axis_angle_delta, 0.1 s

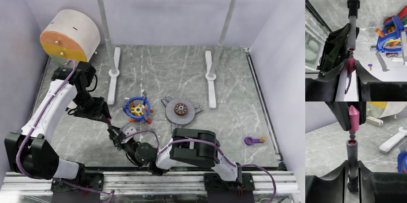R 188 175 111, 70 70 13, 71 -71 -1, 16. L 197 188 186, -8 -23 -97, 97 -24 -2, 15. Camera -175 42 954, 51 -4 -86, -1 -100 4

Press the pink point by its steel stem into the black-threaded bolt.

right position: 0.0 0.0 0.0; rotation: -0.28 0.41 -0.87 0.1; gripper: 0.0
left position: 0.0 0.0 0.0; rotation: 0.12 0.44 0.89 0.1; gripper: 0.0
